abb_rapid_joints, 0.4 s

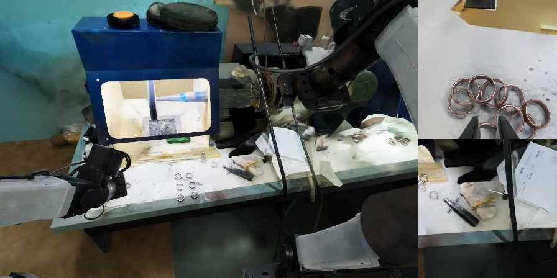R joints -12 77 99 -84 -7 -11, 277 -288 323, 48 2 -88, 1 -100 -1, 98. L joints -24 77 26 -4 -22 -29, 293 190 45, 64 14 -76, 21 -98 0, 13. Camera -84 -3 569, 72 -17 -68, -16 -98 8
T_ROB_R: MoveAbsJ [-12.0,77.0,99.3,-84.3,-6.6,-10.8], vmax, fine, tool0;
T_ROB_R: g_MoveTo 98.2;
T_ROB_L: MoveAbsJ [-24.3,77.4,25.7,-3.6,-22.5,-29.3], vmax, fine, tool0;
T_ROB_L: g_MoveTo 13.1;

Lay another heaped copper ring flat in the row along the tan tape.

T_ROB_L: MoveAbsJ [-23.5,82.4,25.5,2.0,-21.1,-27.0], vmax, fine, tool0;
T_ROB_L: g_MoveTo 12.5;
